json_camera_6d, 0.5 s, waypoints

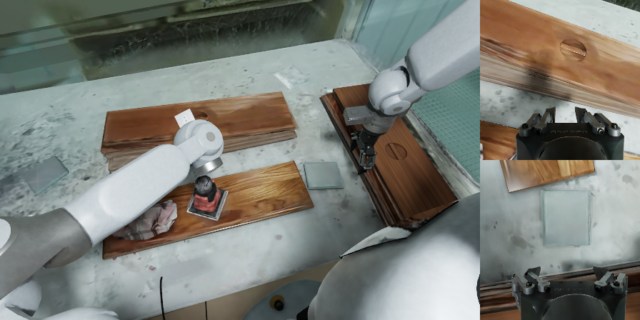R 369 8 862, 6 56 83, -2 -83 56, 89. L -106 -30 827, -8 -1 100, 89 -46 7, 33. Camera 809, -1 -56 -83
{"right": {"position": [0.369, 0.008, 0.862], "rotation": [-0.998, 0.052, 0.035, -0.024, -0.828, 0.560], "gripper": 0.089}, "left": {"position": [-0.106, -0.030, 0.827], "rotation": [-0.457, -0.888, -0.047, 0.886, -0.460, 0.066], "gripper": 0.033}}

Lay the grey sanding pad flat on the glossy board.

{"right": {"position": [0.370, 0.008, 0.862], "rotation": [-0.998, 0.051, 0.036, -0.022, -0.828, 0.560], "gripper": 0.090}, "left": {"position": [0.161, -0.028, 0.841], "rotation": [-0.557, -0.827, 0.070, 0.817, -0.562, -0.130], "gripper": 0.034}}
